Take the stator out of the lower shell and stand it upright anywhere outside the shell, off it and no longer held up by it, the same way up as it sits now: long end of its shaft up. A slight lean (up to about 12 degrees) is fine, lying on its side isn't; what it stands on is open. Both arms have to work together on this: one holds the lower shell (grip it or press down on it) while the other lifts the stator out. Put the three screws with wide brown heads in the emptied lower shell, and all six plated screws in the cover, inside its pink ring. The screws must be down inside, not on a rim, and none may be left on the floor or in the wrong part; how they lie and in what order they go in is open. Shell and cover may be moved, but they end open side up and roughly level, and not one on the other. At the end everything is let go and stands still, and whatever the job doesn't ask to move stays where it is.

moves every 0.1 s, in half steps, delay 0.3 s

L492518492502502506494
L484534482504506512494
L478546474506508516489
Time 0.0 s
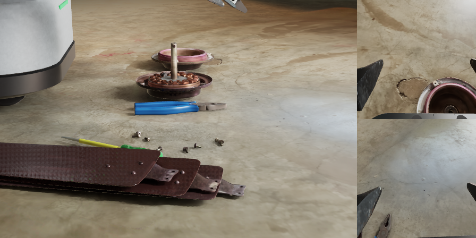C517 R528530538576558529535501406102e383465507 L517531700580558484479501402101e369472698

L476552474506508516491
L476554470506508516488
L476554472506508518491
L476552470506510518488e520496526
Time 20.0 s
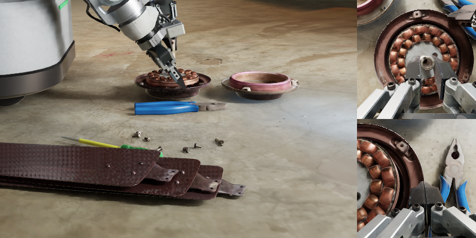C517 R502580574554582518532500405002e394476515 L494560596531592474435500424015e471456699

L493468546e489468550
L487480554e485468552
L485484554
L487482552
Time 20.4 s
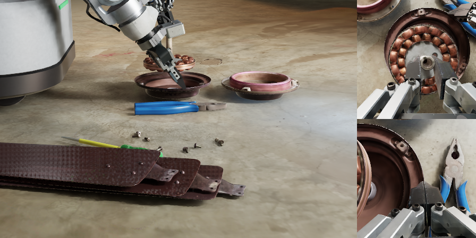C517 R502580574554582518532500405002e394476515 L491552602531591473435500424015e470451707

L487482552
L489484552
L489484552
L489484554
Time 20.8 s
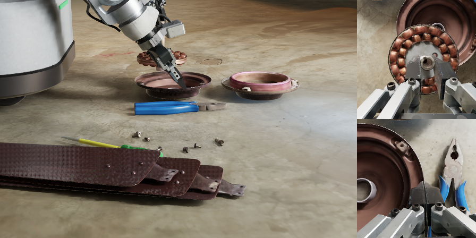C517 R502580574554582518531500405002e394476515 L486552616531591474435500424015e464445718

L487484554
L489484554e447472547
L489484554e443472547
L489500548
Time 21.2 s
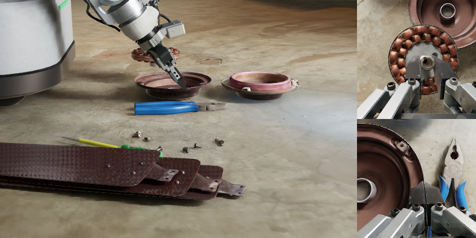C517 R502580574554582518531500405002e394476515 L482552629531591473435500424015e457439728

L491512540
L496510520
L504516506
L514520494
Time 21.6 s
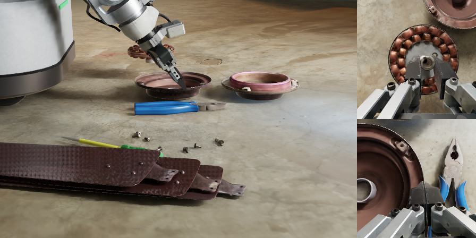C517 R502580574554582518531500405002e394476515 L478552641531591473434500425015e447434736

L512522492
L510518494
L510512492
L512508490e496514496
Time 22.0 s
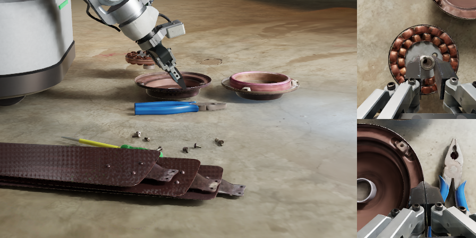C517 R502580574554582518531500405002e394476515 L477558643531591473435500424015e446435736

L512506490e494514496
L514500490
L516500490
L518500488
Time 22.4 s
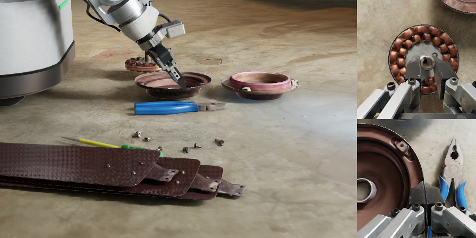C517 R502580574554582518531500405002e394476515 L476562644531591473434500425015e446437735

L516500488
L516494490
L514492490
L514492490
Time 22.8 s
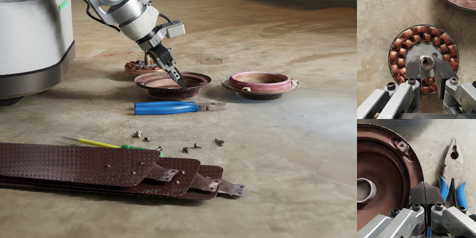C517 R502580574554582518531500405002e394476515 L476564644531591473434500424015e446439734

L514492490
L514492492
L512494492
L510494494
L504496496
L502496498
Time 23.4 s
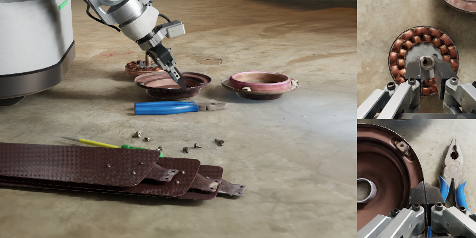C517 R502580574554582518531500405002e394476515 L477564643531591473434500424015e446439734

hold
R500500500500500500515 L502500500
R500500500500500500515 L502502500
R500478496498500506515 L502504500
R498456492498502510507 L502506502
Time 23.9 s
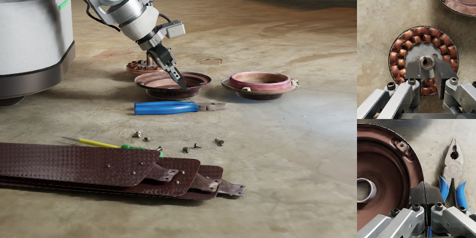C517 R502580574554582518531500405003e394475514 L477564643532591472434500424015e446439734

R508454472498502510508 L500504500500500500515
R507470452498502512506e527476452 L498504500500500500515
R507490434496502514500e537472445 L496504502502500500529
R509500434496502512500 L488510510504500502521
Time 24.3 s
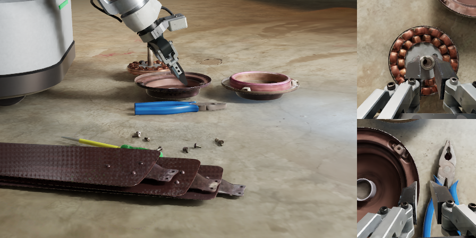C517 R502575571550585516531500405019e394474513 L478564642533590472435500424015e447439734

R505506438498502514500 L480494516502500504513
R505508432496502514500e541472455 L474478520
R509506432496502512500e547468449 L470458526
R507508436496502512500 L468446528
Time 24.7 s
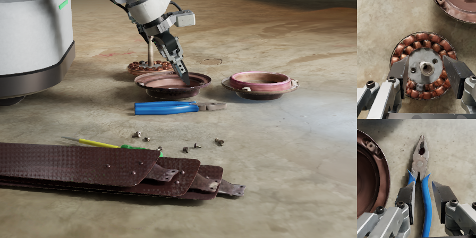C517 R503573559542590514529501404023e400470504 L479563642534590472435501424043e446439734

R499508462498502510500 L472460522
R501506458498502508500e536474469 L472460522
R501506450496500512500e551460457 L466450527
R505506452494500508500 L472460524e452468523
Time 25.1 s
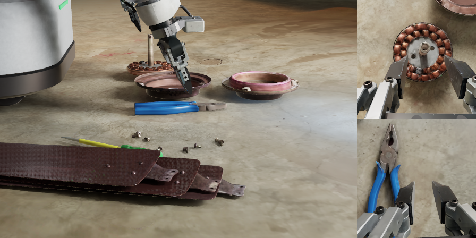C517 R504575546534593511527501404023e407465496 L474555646533590472435500424045e440432740

R505506454498500508500 L476470516e458478517
R497510446498502514500e551460467 L478470518
R505508426494504516500e565450461 L482484514
R509508426494502514500 L490496504
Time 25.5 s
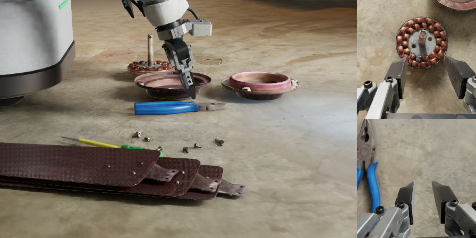C517 R505575537529595509526501403023e415459490 L469546650533590472435500424045e433426744

R503510430496502514500 L496502504
R499512428496502514500 L496504504
R501510428496502514500 L496504506
R501510430494502514500e564456487 L496504506
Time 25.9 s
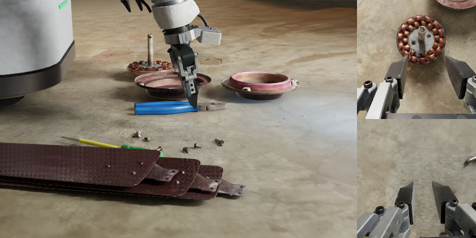C517 R506577524519598506523501403023e425451485 L467543652533590472435500424045e428423746

R503506454496500510500e548468493 L498502504
R503510462496500508500 L500502504
R499514466498502508500
R499516464498502508500
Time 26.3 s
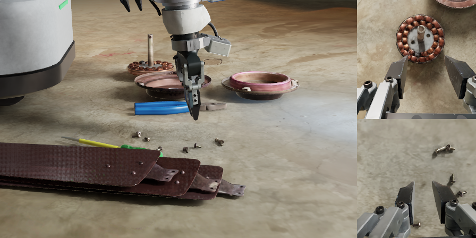C517 R506579511510599503522501402023e435443482 L467543652532590472435500424045e428423746

R498512474498502506500e532488504
R498512482500500506500
R500512486500500506500
R500512484
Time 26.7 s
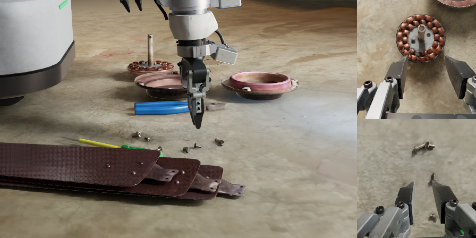C517 R506581504505600501521500402023e441441482 L467543652532590472435500424045e428423746

R498512492500500504500
R496512490e528492506
R498512490498500504500e530490506
R498510488
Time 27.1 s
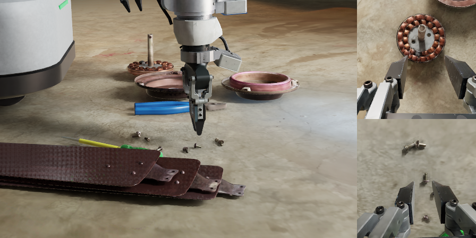C517 R507583501502600501520501402023e445441483 L467543652533590472435500424045e428423746

R500506496
R498502502
R498502504
R498502504
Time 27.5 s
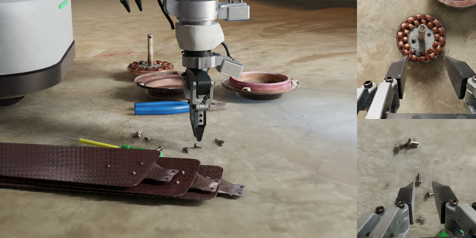C517 R507585498501600500520500402023e449440484 L467543652533590472435500424045e428423746

R498502506
R498502504
hold
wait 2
R498506504
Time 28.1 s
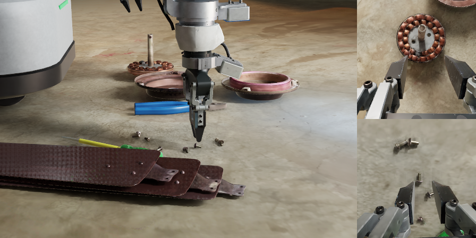C517 R507585499500600500521500402023e449440484 L467543652533590472435500424045e428423746

R496512504
R496512502
R494512500e518494506
R496514500e524492506
R498510498
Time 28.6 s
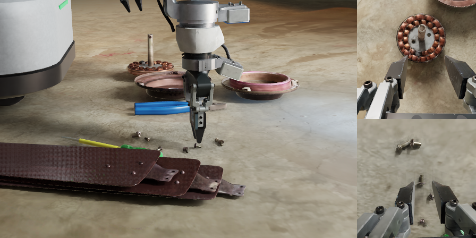C517 R507586499500600500521500402023e449441485 L467543652533590472435500424045e428423746

R500506498
R500506498
R500506500
R498506500e520492506
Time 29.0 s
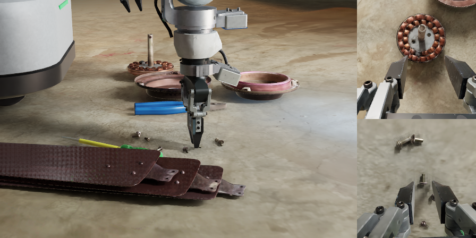C517 R506589500500600500521500402023e452440486 L467543652533590472435500424045e428423746

R498506500e524490506
R500506496
R500500500
hold
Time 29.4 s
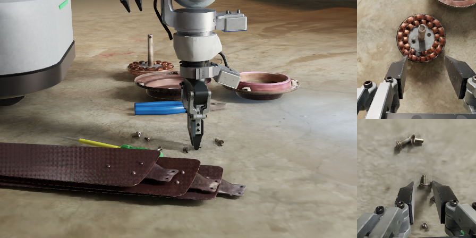C517 R506590500500600500520500402023e454440486 L467543652533590472435500424045e428423746

hold
hold
hold
R498500500502500502495
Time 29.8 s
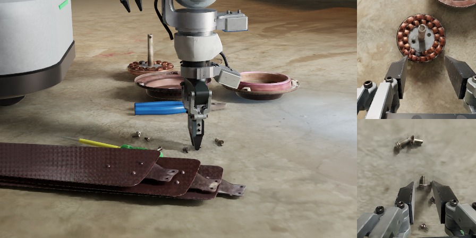C517 R506590500500600500521500402023e455439486 L467543652532590472435500424045e428423746

R496498500502502502495
R498500498500502500494
hold
hold
hold
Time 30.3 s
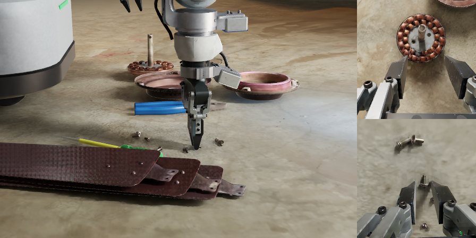C517 R506590500500600501520501402019e455439486 L467543652532590472435500424045e428423746

hold
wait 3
R500500498500500500483e518488504
R500500498500500500483e522486504
R502500498498498500491
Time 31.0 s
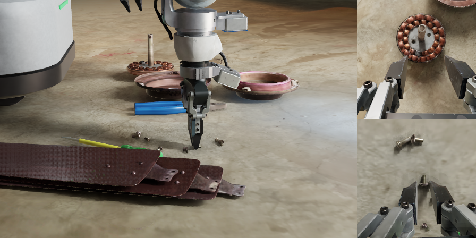C517 R506590500500600501520501402017e455439486 L467543652532590472435500424045e428423746

R502500504500500500492
R498500502500500500492
hold
hold
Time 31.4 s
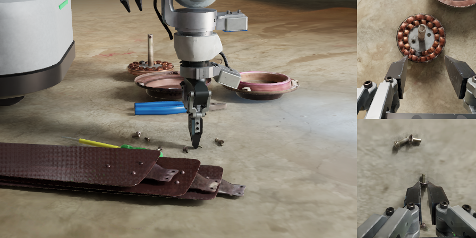C517 R506589499500600500520500402009e457438487 L467543652532590472435500424045e428423746

hold
hold
hold
hold
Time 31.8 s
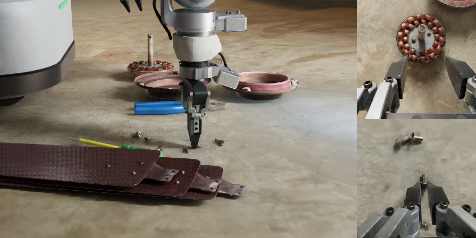C517 R505590500500600500520501402009e458437487 L467543652532590472435500424045e428423746

R500476508500492500492
R500452514500486500492
R497442542500482500492
R491444568500478500492
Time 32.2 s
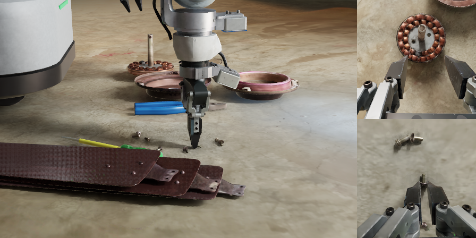C517 R505589500500600500521500402009e457436486 L467543652532590472435500424045e428423746

R487454584504476502492
R489462578504478502492e516474500
R489474570500482500492e524480506
R489482572500482500492
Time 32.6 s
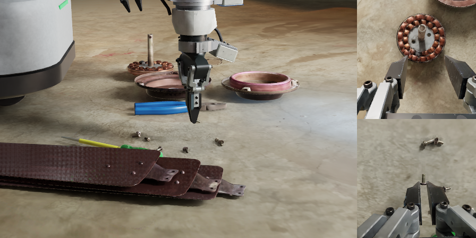C517 R505578508500600500534500406009e456430483 L467543652532590472435500424045e428423746

R489490580502480500492
R489496576500480500492
R487500576500480502492e540502525
R487500578502480502492e546500529
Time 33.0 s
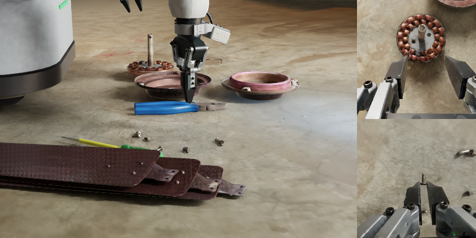C517 R503573522500600500546500411009e460427484 L467543652532590472435500424045e428423746

R491498574500480500492
R489498572500480500492
R487500576502480500492
R489500574500480500492e549500541
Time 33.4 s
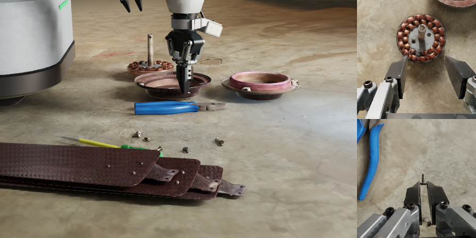C517 R501573538500600500558500418009e467428489 L467543652532590472435500424045e428423746

R489500572500480500492e555496547
R491498572500480500492
R491500570500482500492
R489500574500480502492
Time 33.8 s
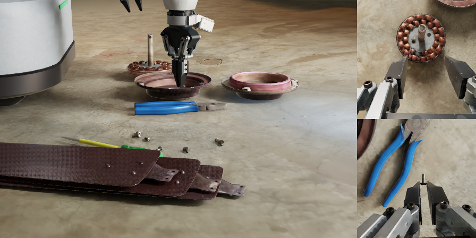C517 R499573553500600500568500427009e474431496 L467543652532590472435500424045e428423746

R489500572500480502492e549498559
R491500572500482500492e553494565
R495500566498480498492
R493502564500482500492
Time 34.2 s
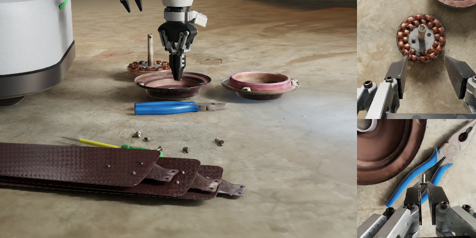C517 R497573568499600500577501437009e482432505 L467543652532590472435500424045e428423746

R493502540500490500492
R498516526500494500492e531492550
R496528524500494500492e535492563
R500528522498492498492
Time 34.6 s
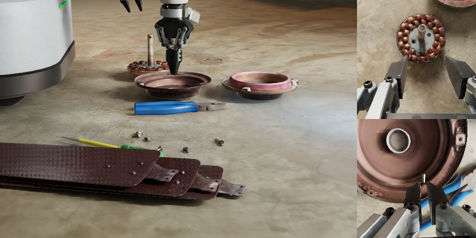C517 R495573581499600501585501447009e491433517 L467543652532590472435500424045e428423746

R502520510
R498520506e517494538
R500520500e519488542
R504518496
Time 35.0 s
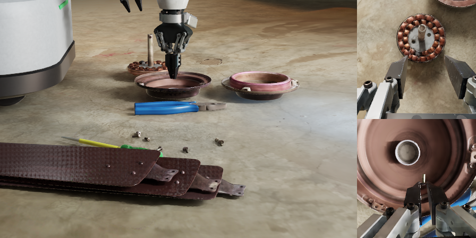C517 R495577587500600500587500450009e495433526 L467543652532590472435500424045e428423746

R504516494
R500516500
R498518500e512496530
R500518502e511494534
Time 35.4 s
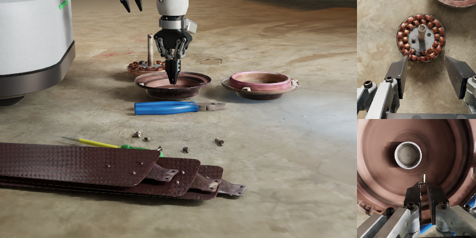C517 R495581587500600500587500450009e498432532 L467543652532590472435500424045e428423746

R504510498
R504504496
hold
hold
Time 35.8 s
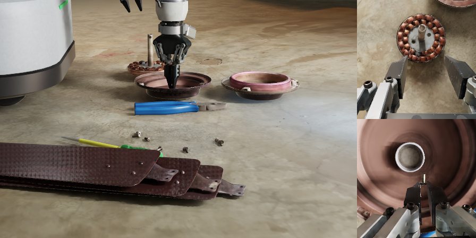C517 R494584587500600500587500450009e499432536 L467543652532590472435500424045e428423746

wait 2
R498498500500500500514
R500498500500500500509
R500476500500492500506
R500452500500486500500
R496440482500480500500e518434496
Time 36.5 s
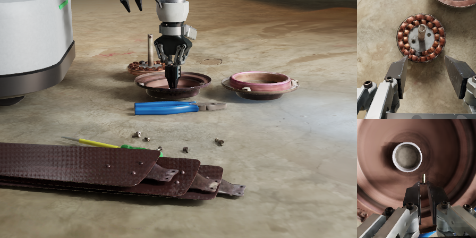C517 R494584587500600500587500450014e499431536 L467543652532590472435500424045e428423746

R489442464500478502500e516426490
R483466444500478502500
R481488436500480500500
R477502428498482500506
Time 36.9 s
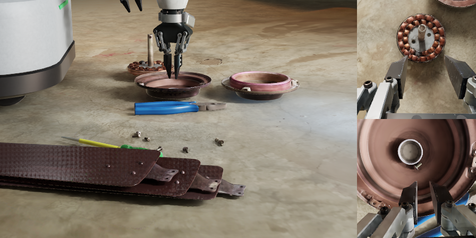C517 R494575585500600500592500460017e501424535 L467543652532590472435500424045e428423746

R479502432498482500506
R481504432500480502505e498480486
R481506432500480502500e496484486
R483508428498482500500
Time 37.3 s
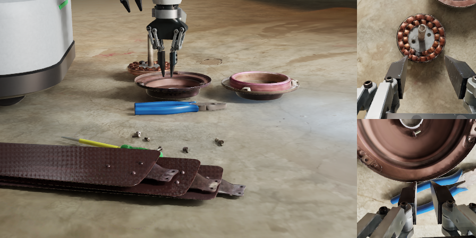C517 R491573573500600500597500474020e501417531 L467543652532590472435500424045e428423746

R481510432498482500500
R479512434500482500500
R481512432500482500500
R481512430498482502500
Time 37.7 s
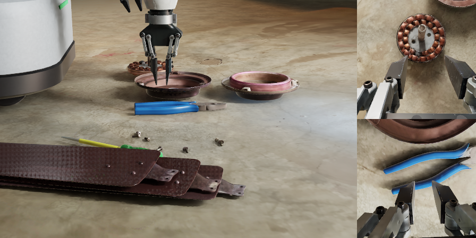C517 R488574560500600500599500489023e501414528 L467543652532590472435500424045e428423746

R483512430498482500500e486502470
R485512430500482500500e485504466
R479512430500482502500
R483512432498482500500
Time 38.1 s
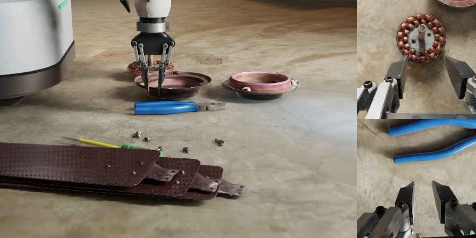C517 R484577547500600500600500504023e500414525 L467543652532590472435500424045e428423746

R483514434498484500500
R489510456498490500500
R493512464500492500500e490510482
R492514468502488498500e488512480
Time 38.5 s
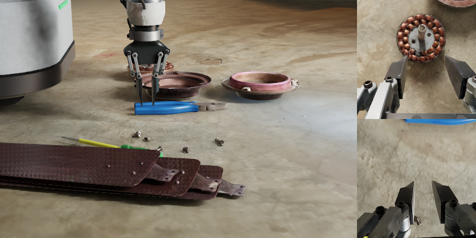C517 R481579534500600500598500517023e497415521 L467543652532590472435500424045e428423746

R489516462498490500500
R492512474498494500500
R496512482500494500500
R496512486
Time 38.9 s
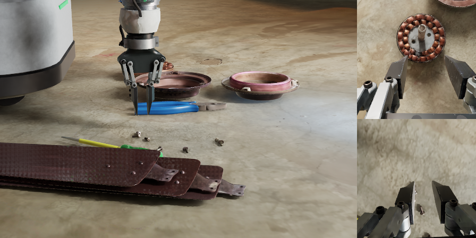C517 R479582526500600500597500525023e496417518 L467543652532590472435500424045e428423746

R496512484500496500500e490510484
R498510488500494500500e488508484
R498510488
R500510490500496498500
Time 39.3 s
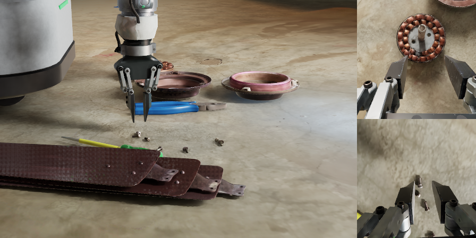C517 R478584522499600500596500529023e495419518 L467543652532590472435500424045e428423746

R498508490
R496504494
R498502496
hold
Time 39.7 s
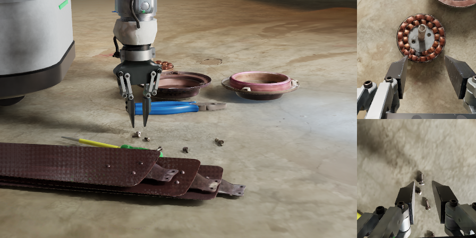C517 R478586520500600500595500532023e494421516 L467543652532590472435500424045e428423746

hold
R500506498
R500512496
R502512498
R504510500500500500496
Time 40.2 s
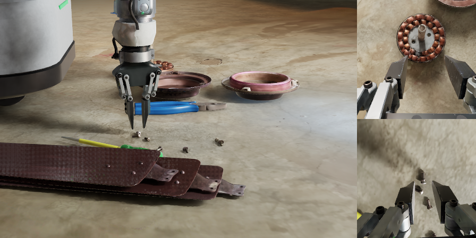C517 R477586520500600500595500532023e494421516 L467543652532590472435500424045e428423746

R502510502
R502508504500500500494
R500504504500500500495
R500502504500500500495
